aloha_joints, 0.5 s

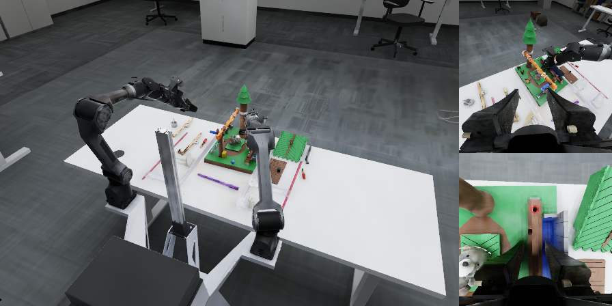R joints 26 142 -115 -14 46 32, 531 -83 41, 35 0 -94, 2 -100 1, 40. L joints -2 75 -59 -46 40 49, 364 168 281, 64 -46 -62, -52 -85 8, 52. Camera -614 -423 926, 72 31 -62, 38 -92 -1
[-0.042, 1.309, -1.036, -0.804, 0.690, 0.852, 0.52, 0.458, 2.485, -2.001, -0.239, 0.807, 0.558, 0.40]

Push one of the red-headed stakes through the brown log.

[-0.125, 1.641, -1.328, -0.212, 0.803, -0.032, 0.40, 0.405, 2.079, -1.659, 0.064, 0.784, 0.135, 0.45]
